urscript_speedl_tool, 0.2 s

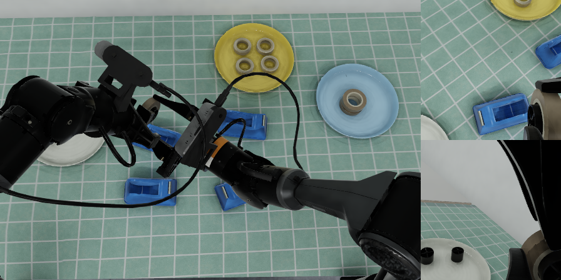R -79 653 291, -81 1 58, 55 -32 77, 50. L -98 619 283, 31 84 44, 80 1 -59, 31. Camera 858, 3 93 36, 100 -3 0

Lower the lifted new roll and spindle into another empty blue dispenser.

speedl(in_tool([0.000, 0.000, 0.000, 0.00, 0.00, 0.00]), a=5) # right
rq_move(144) # right
speedl(in_tool([0.001, 0.000, 0.028, -0.01, 0.01, -0.04]), a=5) # left
rq_move(177) # left
